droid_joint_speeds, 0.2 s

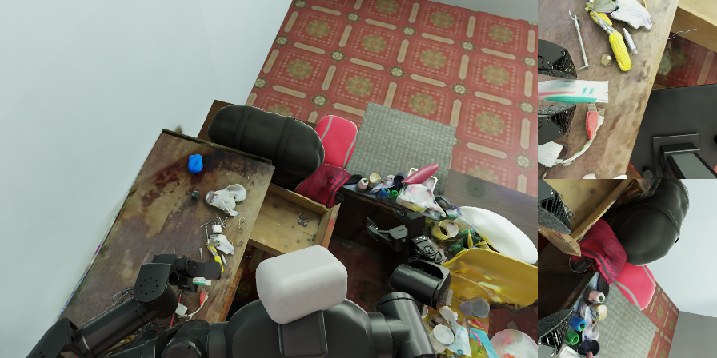R joints 19 -6 -28 -152 18 69 59, 374 -346 120, 79 19 -59, 24 -97 1, 92. L joints 67 74 39 -159 -17 52 -75, 198 297 63, -3 -9 -100, -99 11 2, 31. Camera 31 53 1198, 42 -2 -91, -6 -100 -1

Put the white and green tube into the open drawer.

[0.00, 0.00, 0.00, 0.00, 0.00, 0.00, 0.00, 0.00, -0.83, 1.90, 0.22, -0.07, 2.81, 1.31, 1.59, 1.00]
